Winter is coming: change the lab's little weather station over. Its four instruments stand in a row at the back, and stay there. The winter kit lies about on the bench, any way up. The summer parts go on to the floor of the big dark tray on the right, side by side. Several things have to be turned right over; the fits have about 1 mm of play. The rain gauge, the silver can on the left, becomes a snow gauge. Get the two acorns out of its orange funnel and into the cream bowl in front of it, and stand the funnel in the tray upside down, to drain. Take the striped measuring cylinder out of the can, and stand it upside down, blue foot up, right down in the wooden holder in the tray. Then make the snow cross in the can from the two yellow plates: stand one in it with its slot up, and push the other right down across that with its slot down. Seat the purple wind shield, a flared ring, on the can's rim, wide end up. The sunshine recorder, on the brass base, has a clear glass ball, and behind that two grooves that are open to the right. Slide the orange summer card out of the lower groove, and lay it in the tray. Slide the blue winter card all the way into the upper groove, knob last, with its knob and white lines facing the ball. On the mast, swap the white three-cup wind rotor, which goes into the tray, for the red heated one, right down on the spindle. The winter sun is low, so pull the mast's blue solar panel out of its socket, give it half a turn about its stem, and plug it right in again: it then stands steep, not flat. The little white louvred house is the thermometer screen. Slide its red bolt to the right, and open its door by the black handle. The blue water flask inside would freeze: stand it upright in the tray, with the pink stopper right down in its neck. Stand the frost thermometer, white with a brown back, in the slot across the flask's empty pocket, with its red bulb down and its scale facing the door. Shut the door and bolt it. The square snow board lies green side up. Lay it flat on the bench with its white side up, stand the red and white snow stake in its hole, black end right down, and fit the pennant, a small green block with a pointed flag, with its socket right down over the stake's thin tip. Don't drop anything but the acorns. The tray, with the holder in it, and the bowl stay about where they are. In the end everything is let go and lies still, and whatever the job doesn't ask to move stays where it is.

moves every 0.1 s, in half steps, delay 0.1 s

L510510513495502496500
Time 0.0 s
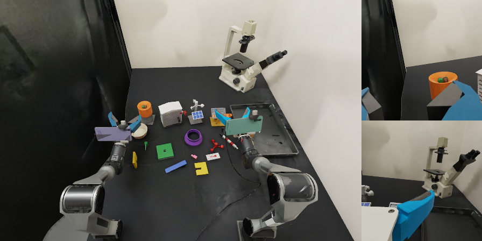C549 R567660409491503600599495509151 L431664401503492600599513498151

L517522527490504494500
L526528538486506492500
L529528541487506489500
L530526538488506491460
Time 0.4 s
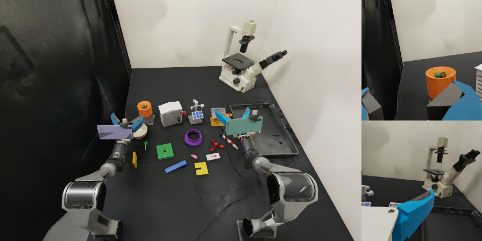C549 R567660409491503600599495509151 L433668404504497600599511497151

L527522536490506490461
L525520532491504491476
L526520531491504491494
L526520531489504492500
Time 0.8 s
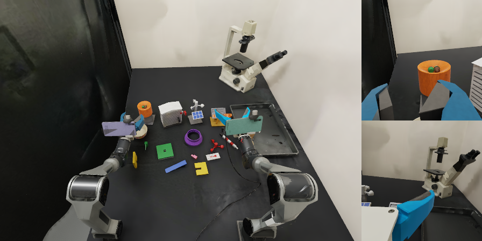C549 R567660409491503600599495509151 L437674410507505600600505493112

L526520531491504491500
L522520531491502491500
L521516530493502492500
L515508524494502494500
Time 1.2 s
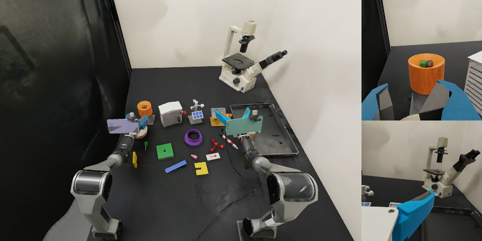C549 R567660409491503600599495509151 L441678414509510599600502491112

L510502522
L507500521
L510500522
L509500520
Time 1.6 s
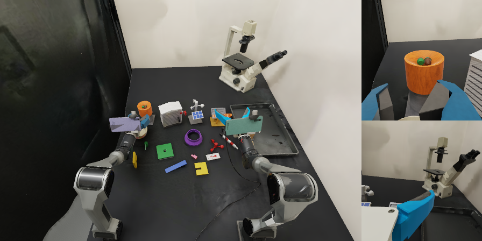C549 R567660409491503600599495509151 L442681418510514599600500490112

L506494515
L504492516
L503492519
L503492517
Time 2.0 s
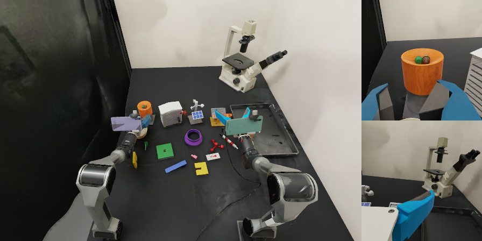C549 R567660409491503600599495509151 L443683420510514598599500490112

L502490512
L502486508
L503486505
L502486503
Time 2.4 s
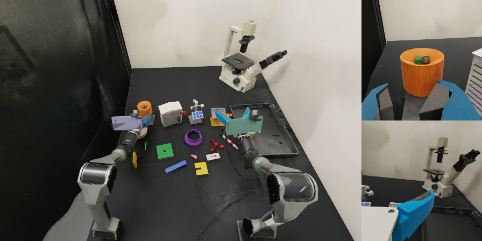C549 R567660409491503600599495509151 L444684421510514598599500490112

L502488503
L500486504
L500486504
L500488504
L500488504
L500486504
L500486504
L500486504
L500486504
L501494522
L503502539
L504506532
L503510530
L503510530
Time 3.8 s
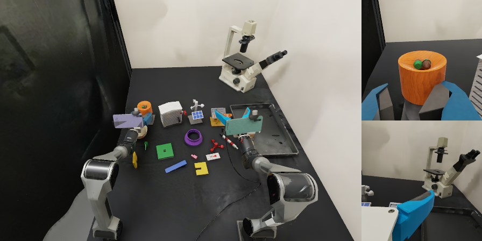C549 R567660409491503600599495509151 L444684426510513599599499490112

L504508528
L504508523
L503508521
L502506520
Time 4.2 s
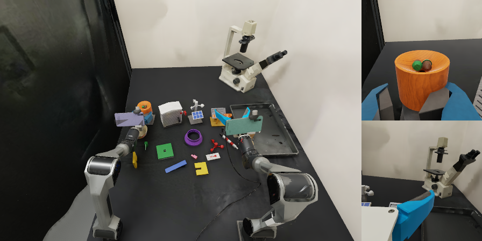C549 R567660409491503600599495509151 L445686431510513599599499490112

L503504517
L502504515
L502504515
L502504515
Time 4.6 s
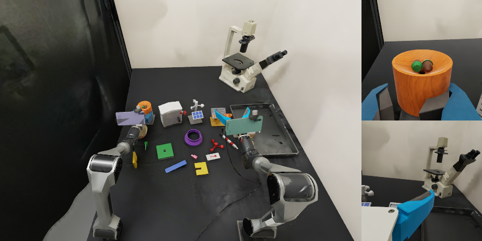C549 R567660409491503600599495509151 L445687433510513599599499490112

L501502511
L501500506
hold
hold
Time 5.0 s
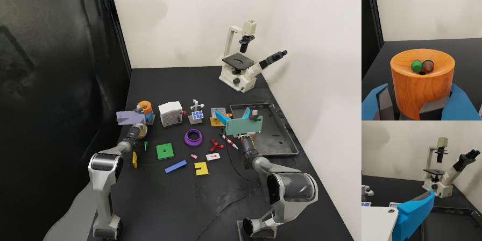C549 R567660409491503600599495509151 L445688435510513599599499490112

hold
L501496502499500498491
L501492502501500497491
L500488500502500499482
L500484500502500499482
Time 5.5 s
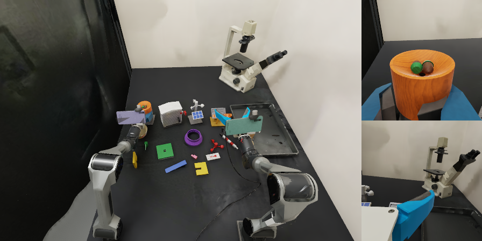C549 R567660409491503600599495509151 L445688435510513599600498490100

L502480499502500499482
L500478500502500499482
L499474498502500499482
L499470498503500498482
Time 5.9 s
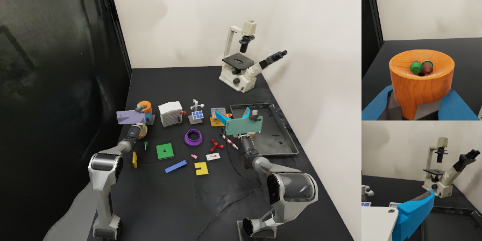C549 R567660409491503600599495509151 L445688435510514599600499490079

L499470498503500498491
L499470498504500500491
L499468498504500500491
L499468498
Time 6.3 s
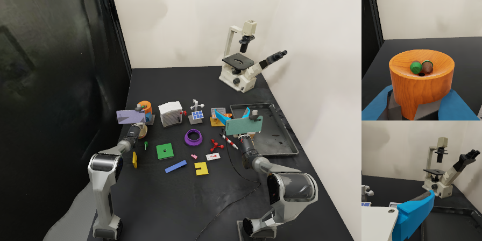C549 R567660409491503600599495509151 L445688435510515598600498490079

L499466498
L499466498506500499490
L499464498506500499490
L499462498506500499490
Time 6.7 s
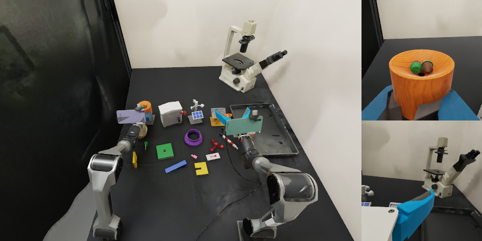C549 R567660409491503600599495509151 L445688435510516598600498490079

L499462498506500499490
L499460498506500499490
L499460498508500498490
L499458498508500498490
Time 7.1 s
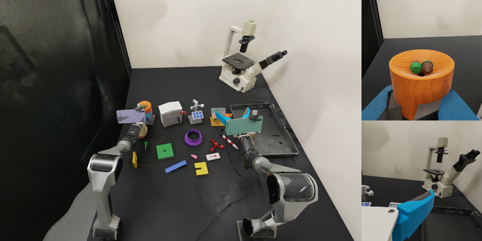C549 R567660409491503600599495509151 L445688435510517598600499490079

L497456499508500498490
L497456499508500498490
L497454499508500498490
L499450498509500500490
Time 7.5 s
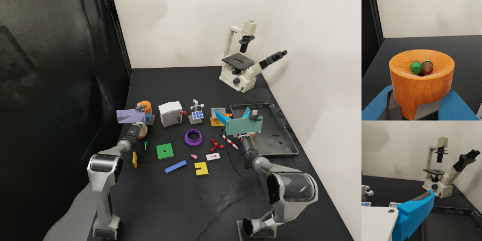C549 R567660409491503600599495509151 L445688435510517598600498491079

L497448499511500499490
L498446501511500499490
L498444501511500499490
L498442501511500499490
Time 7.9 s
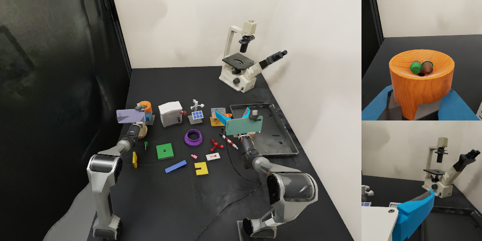C549 R567660409491503600599495509151 L445688435509518598600498491079

L498440501511500499490
L498438501511500499490
L498438501512502498490
L498440501512502498490
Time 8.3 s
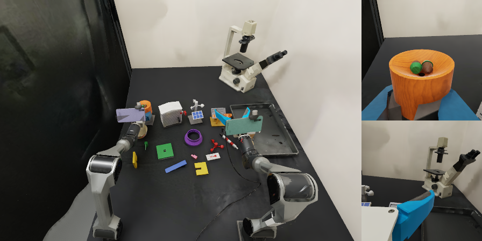C549 R567660409491503600599495509151 L445686435509518598600498491079

L496442500512500498490
L496440500512500500490
L496440500512500500490
L496440500512500500490
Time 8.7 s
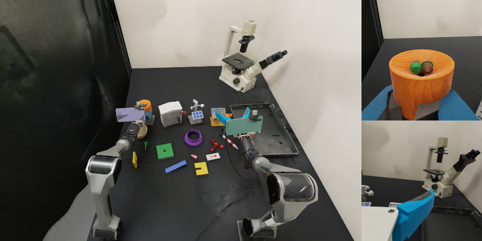C549 R567660409491503600599495509151 L445684435510518598600498490079

L497444502511500499490
L497448502511500499490
L496450500511500499490
L496450500512500500490
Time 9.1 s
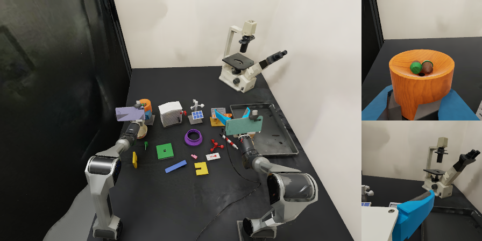C549 R567660409491503600599495509151 L445683435510518598600498491079

L496452500511500499490
L496452500511500499490
L496452500511500499490
L496452500512500500490
L496452500512500500490
L496458500509500500490
L497462502509500500490
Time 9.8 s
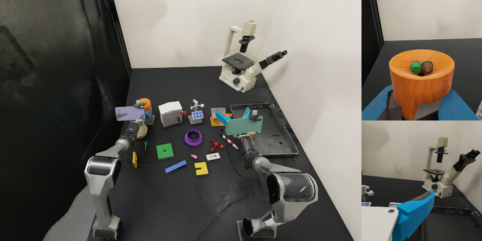C549 R567660409491503600599495509151 L445682435510517598600498491079

L497464502509500500490
L497466502509500500490
L497466502507500501490
L497466502507500501490
L496468500507500501490
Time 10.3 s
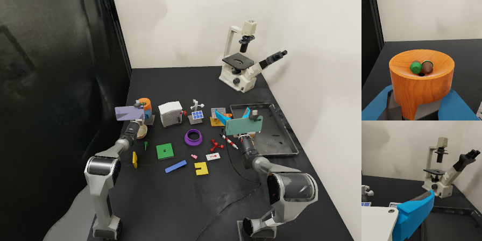C549 R567660409491503600599495509151 L445681435510516598600498491079

L496470500507500501490
L496468500507500501490
L497470499507500501490
L497470499507500501490
L496470500507500501490
L496470500507500501490
L497470499507500501490
L497470499507500501490
L496470500507500501490
L496472500507500501490
L496472500507500501490
L496472500507500501490
L498456497508500498490
L500442491510500497490
L508446473507498492490
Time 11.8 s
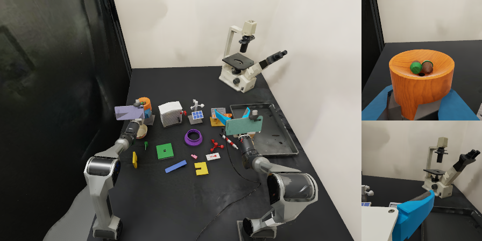C549 R567660409491503600599495509151 L445680435510516598600498491079

L518460458505498488490
L525490438501494481490
L529512424497494479490
L524514436499494482490
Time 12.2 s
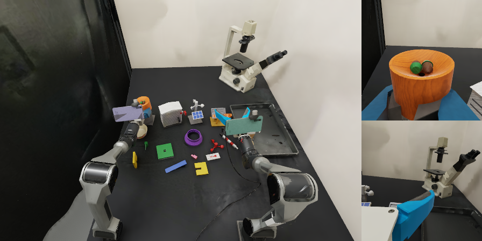C549 R567660409491503600599495509151 L447674428508513599599490493079

L521510436500494484490
L517506431500490484490
L518508429500490484490
L513512433498490485490
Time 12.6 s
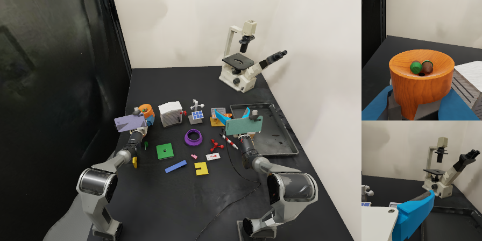C549 R567660409491503600599495509151 L451678416506516599598481498079

L511516441499492487490
L506514449499492489490
L502508462501494493490
L502510474500494496490
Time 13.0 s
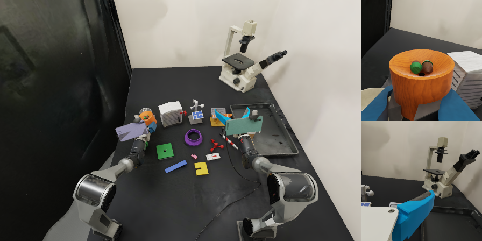C549 R567660409491503600599495509151 L454682407503519598596473502079

L499510482
L500512484
L498512488500498500490
L500512488
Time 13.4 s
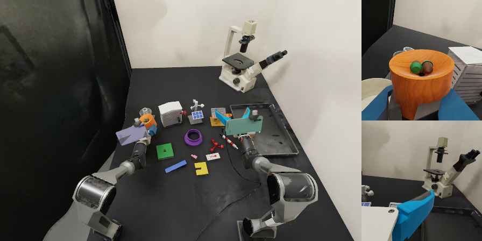C549 R567660409491503600599495509151 L454684404501520598596472505079

L500510491
L501512493500498500490
L500514496
L498514497
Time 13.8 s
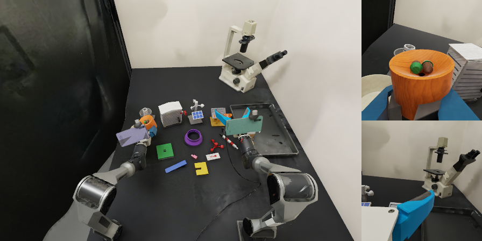C549 R567660409491503600599495509151 L454686403501520598596472505079

L496514497
L499514498
L499510498
L501508497
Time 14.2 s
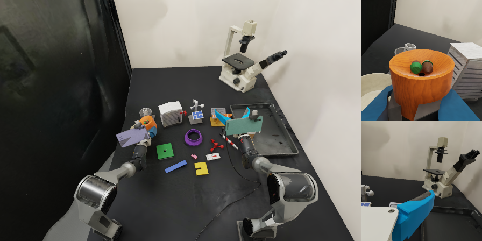C549 R567660409491503600599495509151 L454686403500520598596472506079

L501508497
L501508497
L499508498
L499508498
L499508498
L499506498
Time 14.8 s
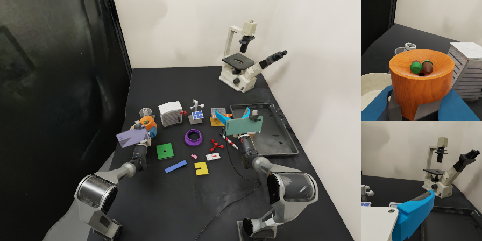C549 R567660409491503600599495509151 L454687402500520598596472506079

L499506498
L502506499
L502506499
L500504500
L500504500
L499504498
L499504498
L500504500
L501504502500498491490
L503500505498496485490
L504496507499494473490
L506494510500494463490
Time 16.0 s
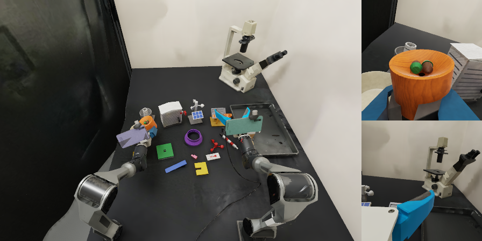C549 R567660409491503600599495509151 L454687402500520598595469506079

L506494510501492456490
L503494510500492454490
L500498509499492457490
L498502508500492459490
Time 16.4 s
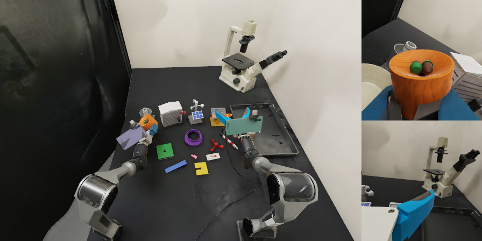C549 R567660409491503600599495509151 L455685404499519598584448511079

L496504509501492461490
L496504509501492461490
L495502507502494462490
L495498507503494464490
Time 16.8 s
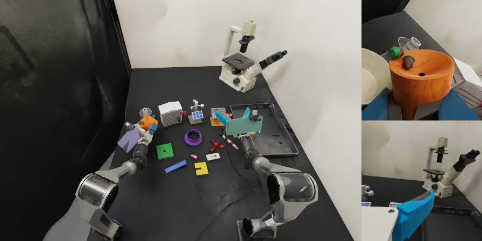C549 R567660409491503600599495509151 L454687404499521598570430515079

L495496507503494464490
L494498506501494465490
L491496505501494465490
L491494505501494465490
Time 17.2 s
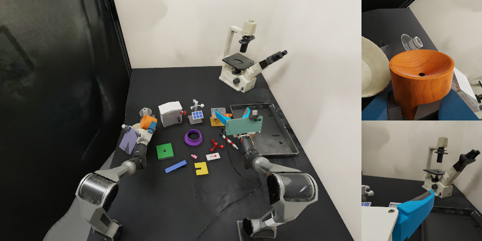C549 R567660409491503600599495509151 L454686405499520598554418517079

L491492505500494463490
L493490504500494463490
L492488502500494463490
L493482504502494462490
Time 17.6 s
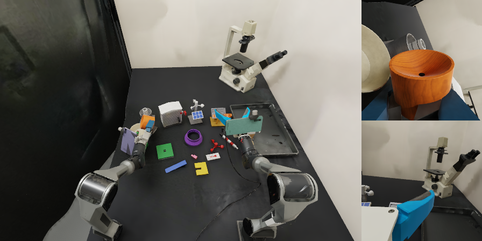C549 R567660409491503600599495509151 L452686405498520598536409520079

L492474502502494462490
L492468502504494461490
L492464502504494461490
L490464503505494463490
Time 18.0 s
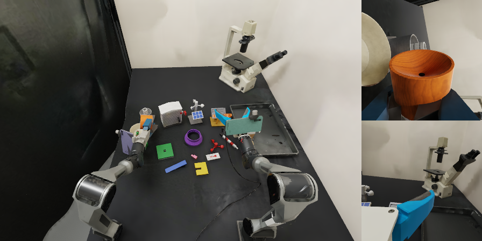C549 R567660409491503600599495509151 L450685405498521598515403521079

L490466503503494464490
L490468503502494462490
L489468501502494462490
L489468501504494461490
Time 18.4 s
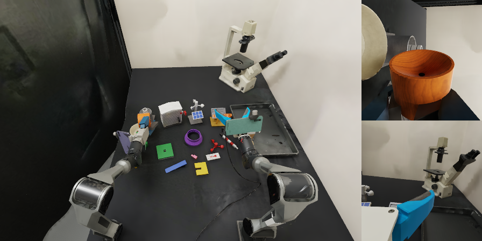C549 R567660409491503600599495509151 L448681406498521598495402521079

L489466501505494463490
L489466501505494463490
L489464501504496466490
L489460501503496469490
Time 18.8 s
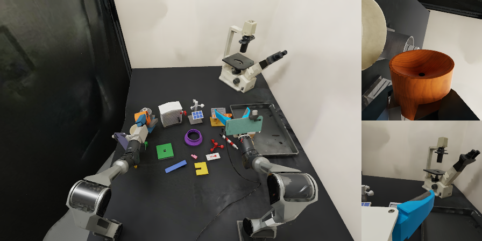C549 R567660409491503600599495509151 L446678405497521598475405519079

L490460499502496471490
L490460499502496471490
L490464499503496469490
L488468500502494467490
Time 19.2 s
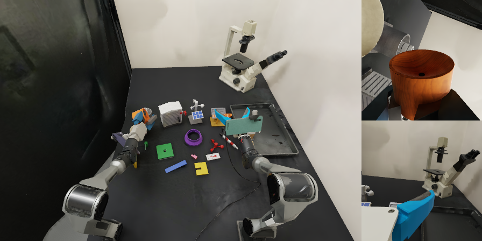C549 R567660409491503600599495509151 L445674405498521598460410518079

L488474500503494469490
L490476499502496471490
L490478499504496477490
L493480499504498482490
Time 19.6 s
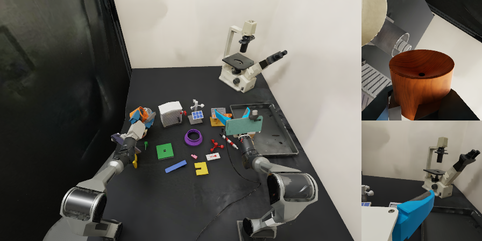C549 R567660409491503600599495509151 L443672405498521598445418516079

L497482499503498489490
L497486499503500494490
L497486499
L497486499
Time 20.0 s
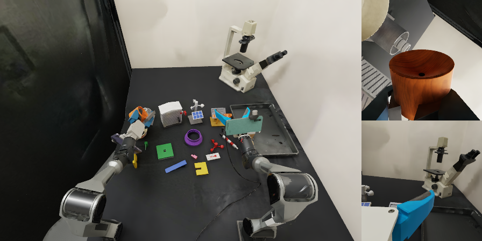C549 R567660409491503600599495509151 L443671405498521598440421515079

L497488499
L497490499
L497488499
L497488499
L497490499
L497490499
L497490499
L497490499
L497490499
L497490499
